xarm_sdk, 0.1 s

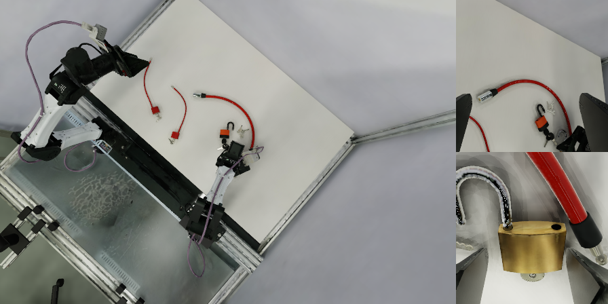R 278 -220 18, 23 -11 -97, -41 -91 0, 65. L 326 253 395, 95 -15 -28, 6 -79 61, 91. Camera 235 -235 1277, 6 5 -100, 66 -75 0
right.set_servo_cartesian([278.2, -220.3, 17.8, 179.8, -14.9, -23.9])
right.set_gripper_position(607)
left.set_servo_cartesian([325.5, 253.1, 395.0, 114.2, -47.7, 62.7])
left.set_gripper_position(850)

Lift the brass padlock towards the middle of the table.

right.set_servo_cartesian([278.2, -220.3, 17.6, 179.8, -14.9, -23.9])
right.set_gripper_position(571)
left.set_servo_cartesian([325.6, 253.1, 395.2, 114.2, -47.8, 62.7])
